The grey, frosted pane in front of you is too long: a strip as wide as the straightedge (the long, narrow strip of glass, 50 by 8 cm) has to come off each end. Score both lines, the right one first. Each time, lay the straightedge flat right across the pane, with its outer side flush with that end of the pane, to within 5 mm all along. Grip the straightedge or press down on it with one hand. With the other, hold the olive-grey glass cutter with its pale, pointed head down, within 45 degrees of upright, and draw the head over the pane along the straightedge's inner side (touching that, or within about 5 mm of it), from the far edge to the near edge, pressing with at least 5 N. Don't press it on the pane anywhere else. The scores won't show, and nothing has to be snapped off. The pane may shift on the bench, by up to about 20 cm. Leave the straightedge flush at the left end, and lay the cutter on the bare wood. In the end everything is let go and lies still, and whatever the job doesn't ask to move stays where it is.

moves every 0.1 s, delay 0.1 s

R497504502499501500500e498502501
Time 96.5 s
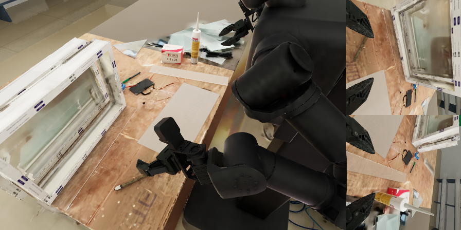C548 R560642513418558501502501600094e647622439 L478645341437558552563499578095e600606294

R489516506498504500500e492506502
R477532509496507499500e484511504
R465546508494509498500e477516506
R456555505494509496500e470519507
R450561498494509494500e466519507
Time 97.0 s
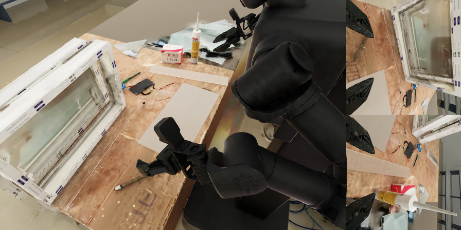C548 R551657518421561508514505599094e641626440 L478645341437558552563499578095e600606294

R446561491496507493500e463518507
R447557485498505491500e463516507
R451549482500503490500e465513507
R458538482502501491500e469510506
R468526485503500493500e476507504
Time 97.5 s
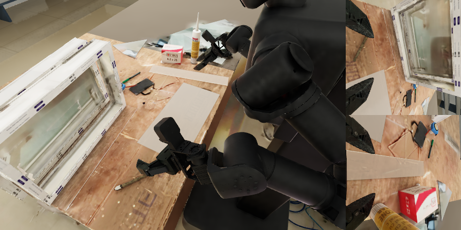C548 R529686514434573515527504596094e625634443 L478645341437558552563499578095e600606294

R480515490502500495500e485504503
R490506495e493502502
R497501500
hold
hold
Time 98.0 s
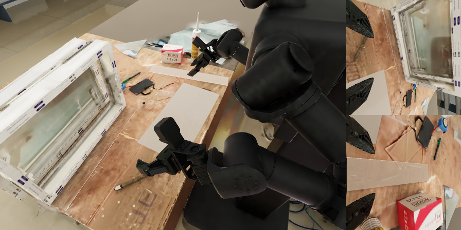C548 R522691510438577517527500596094e620635445 L478645341437558552563499578095e600606294

hold
R501503500
R501506500
R501505499
R502506498e511496510
R501505499e514495513
R504506501
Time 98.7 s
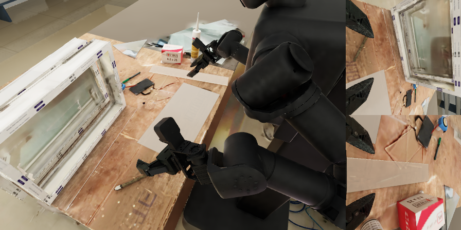C548 R521693510438576517527501596094e621635446 L478645341437558552563499578095e600606294

R502506499
R501505498
R501505498e509496508
R501505498e510495511
R503505501
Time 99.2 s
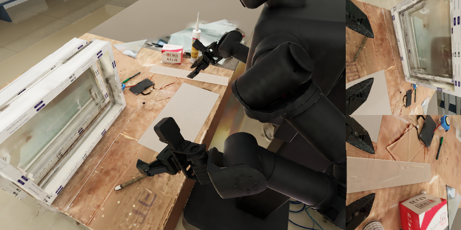C548 R522695510438577517527500596094e624634449 L478645341437558552563499578095e600606294

R502505500
R500504499
R500504498
R500503498e507496508
R500503499e508495510
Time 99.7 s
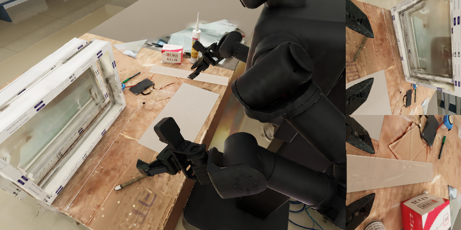C548 R522697510438577517527500596094e625633451 L478645341437558552563499578095e600606294

R503504501
R501504500
R501503499
R500501499
hold
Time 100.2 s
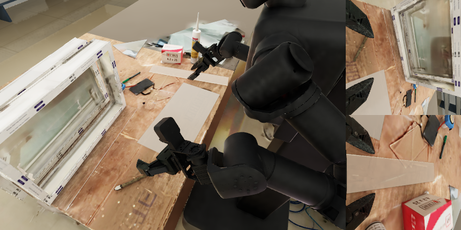C548 R522698510438577517527500596094e627632453 L478645341437558552563499578095e600606294

hold
R500499499
R500497499
R500496499500499500491
R500496500500499500491e505496507
R500497500500500500487e505496508
R502498501500500500490
R501499499500499500460
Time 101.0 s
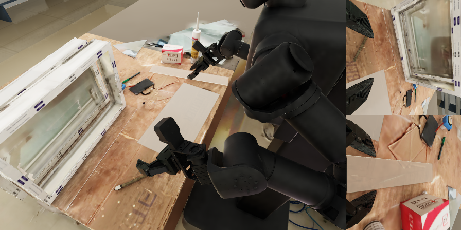C548 R522697510438577517527500596084e628631455 L478645341437558552563499578095e600606294

R501500500500500500460
R501501499500500500460
R501501499500500500460
R501501499500500499460
hold
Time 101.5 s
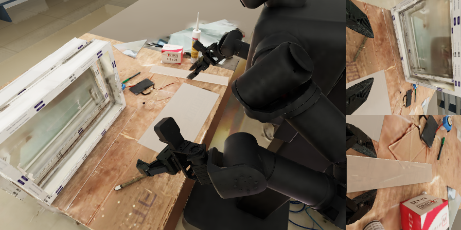C548 R522696510438576517526500597080e629631455 L478645341437558552563499578095e600606294

hold
hold
hold
R501498499 L499503499497503500500
R501495499 L497505499495506501500
R501493498 L495509498491509501493e480482466
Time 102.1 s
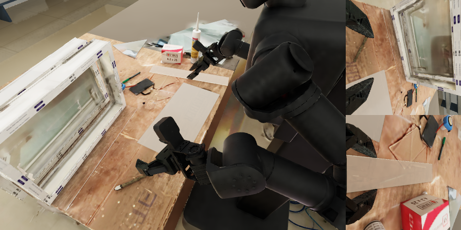C548 R523696510439577517526500596080e629631455 L478645341438559552565501576095e599605292

R501490498 L495513497488512501493e474477460
R501488497 L496515497487514501489
R501487497 L495515497487514501492
R499490498500501502490 L497510499491509500495
R500491496 L496509498491509501493
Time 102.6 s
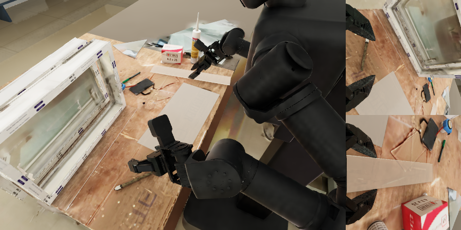C548 R524693507439578516526500597080e630630454 L474650339447567552579516559085e587598277

R502490493e509496500 L495512497489512501494
R501491495e508495503 L497510498492509500495
R503493496502501500490 L497510498492508500493
R503493492 L496511497490510501494
R501493490 L496510498491510501500
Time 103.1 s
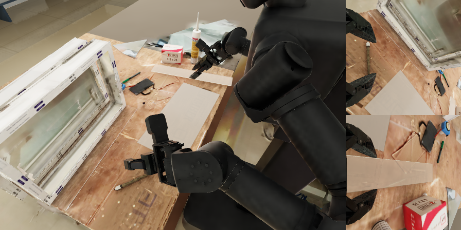C548 R526691503439577518528500596080e634629452 L472655338455575548587527540075e575592269

R502494489500501501490 L497510498491509501493e477485488
R503494489 L497511498490510501494
R502495488e509496497 L497510498491510500500
R503496488501501501490e510495498 L496510497491509500493
R503495488 L495510497490509501494
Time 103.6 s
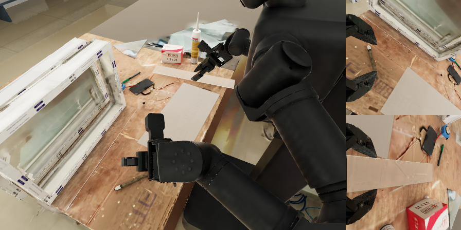C548 R528690498439577519530500595080e637628448 L470659337460581543592533523068e564586264

R503495487500501501490 L496511498490510501500
R502496486 L497511497491510501493
R503496486500502500490 L497511497491510501494
R502496486 L497511497490510500500
R501496486e511493498 L497511497490510500495
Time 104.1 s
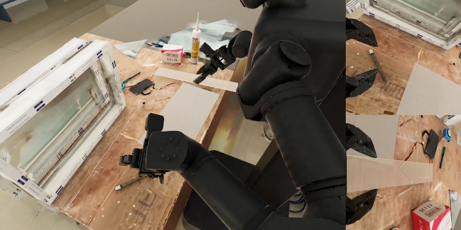C548 R531690491440578520532500595080e640627444 L467664336465587535593537501059e552581262

R503497486501501501490e513492500 L496510497490510501500
R504497488 L496511497491510501500
R503497486500501501490 L496511498491510500500
R502497486 L496511496490510500500
R503497486500502501490e510493496 L496510497490510501500
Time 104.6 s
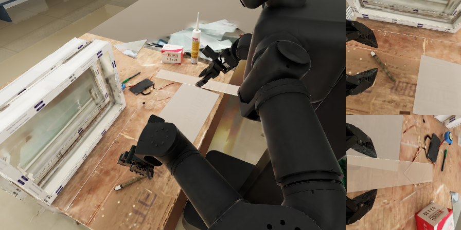C548 R534690484441578521534500594080e645624441 L464668335469591526590537478056e540577262

R503497486e511492498 L497511497490509501494
R503498487501501501490 L497511497490510501494
R503498487501502501490 L496511497491510501495
R503498486 L496511497491510500495
R502498485500502501490e510491501 L497511496490510500500
